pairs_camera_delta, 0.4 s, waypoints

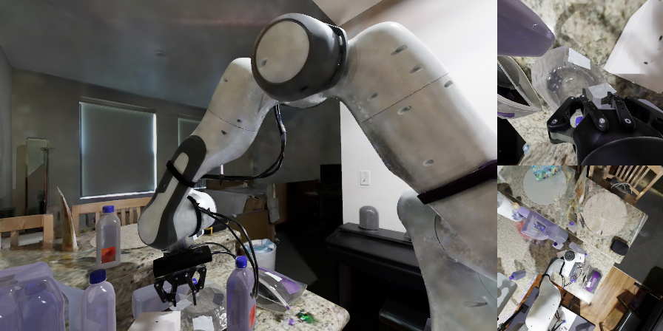R -177 391 562, 12 99 4, -91 13 -39, 46. Camera 406, -2 -100 1

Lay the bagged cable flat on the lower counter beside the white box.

position x=-4 y=-83 z=-3 rotation rx=+0.0 ry=-0.1 rz=-0.4 grip=-1
